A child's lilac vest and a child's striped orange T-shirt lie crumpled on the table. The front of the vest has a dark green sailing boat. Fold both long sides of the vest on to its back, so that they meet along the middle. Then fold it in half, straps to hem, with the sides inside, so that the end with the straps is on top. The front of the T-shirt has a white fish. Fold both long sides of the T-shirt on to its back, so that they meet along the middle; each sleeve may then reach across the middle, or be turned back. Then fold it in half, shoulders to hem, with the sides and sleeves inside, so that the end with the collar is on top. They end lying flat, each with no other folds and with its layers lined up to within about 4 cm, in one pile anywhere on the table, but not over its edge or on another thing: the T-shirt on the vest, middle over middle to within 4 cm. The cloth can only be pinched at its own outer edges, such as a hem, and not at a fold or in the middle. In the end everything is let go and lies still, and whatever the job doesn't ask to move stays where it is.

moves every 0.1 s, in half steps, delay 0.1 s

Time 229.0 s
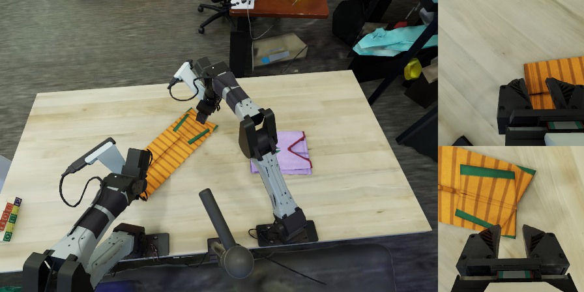C560 R485702399479597508544502590041 L411695334445571544569508572039

R502504498 L496518498509492493500
R502504498 L496514500508494495500
R502504498 L496514500506494497500
R500504498 L494514499506494497500
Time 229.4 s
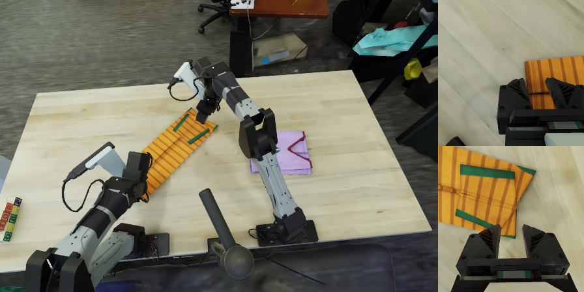C560 R485702399479597508544502590041 L411699334446572544567504575039

R500504498 L494512499504494496500
R500504498 L496506498504496496500
R502504498
R502504498
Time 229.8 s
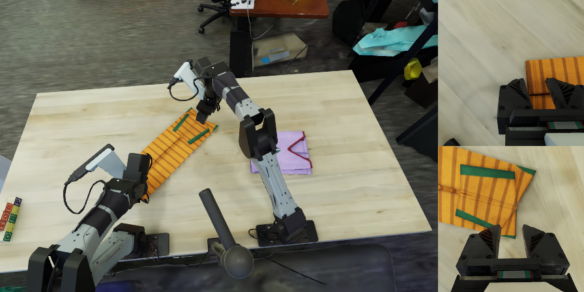C560 R485702399479597508544502590041 L410701334446572544566502576039

R502504498 L496498498
R500504498 L496498496
R500504498 L496498496
hold
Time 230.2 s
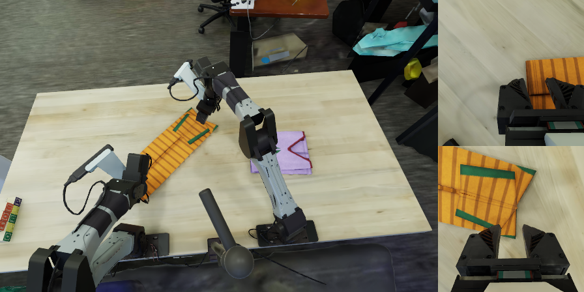C560 R485702399479597508544502590041 L410702334447572544565502576039

hold
hold
hold
R512516497 L498514498498494502500
R521526494500504500500 L496524496500488502500
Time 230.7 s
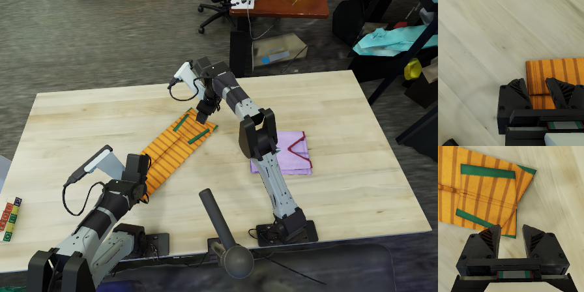C560 R485702399479598508544502590041 L410701334447572545565500576039

R525528494 L496530496500486502500
R517508512508506503500 L492520499502486502500
R504492526513504507500 L495510506506492505500
R500494526514504505500 L495506510508496505500
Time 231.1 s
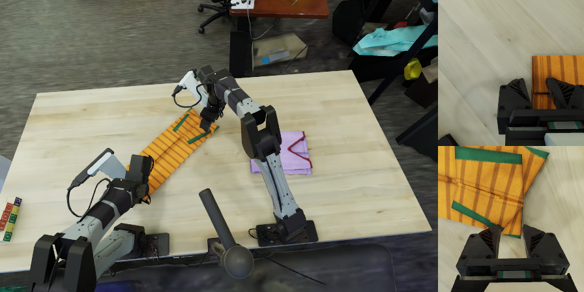C560 R489709395482598503546506589041 L410707332445574539560502580039

R498502520510502503500 L495510508505498506500
R498506518508502503500 L495510506503498506500
R498508518508502503500 L497508506
R498512518508502503500 L498514500
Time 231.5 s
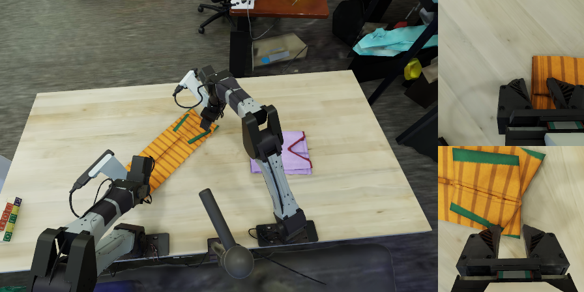C560 R489709395481598505546505589041 L409708333444572540558499581039

R500518518508502501500 L498518498
R500516518506502501500 L500516496
R500516518506502501500 L502516496
R500516518506502501460 L506516495494504499461
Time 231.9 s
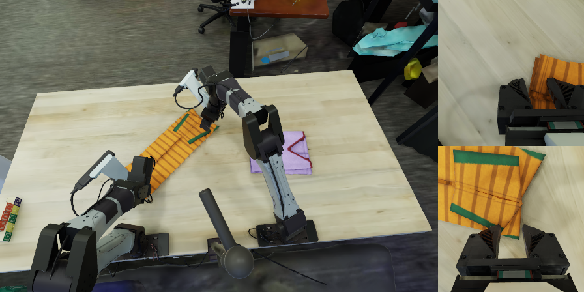C560 R489709395480598506546504589041 L408708334442570541557499582039

R500516518506502501460 L507516493494504499461
R499520512504500500482 L507516489492504499483
R502520504500500498488 L507516491492506499489
R504518502500500498488 L507516491490504499489
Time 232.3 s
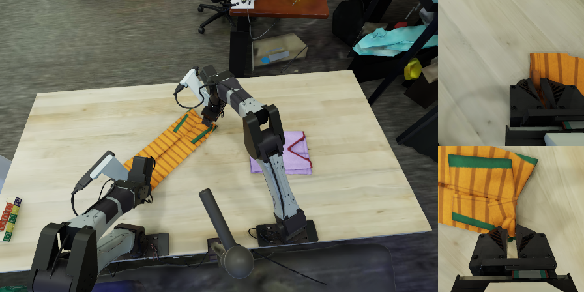C560 R488709397479597509547502588013 L408708334441569542557498582012

R504518502500500498488 L507516491492504497489
R504518500 L507514491492504497490
R502518500 L507514491492504497490
R502516500 L507514491492504497490
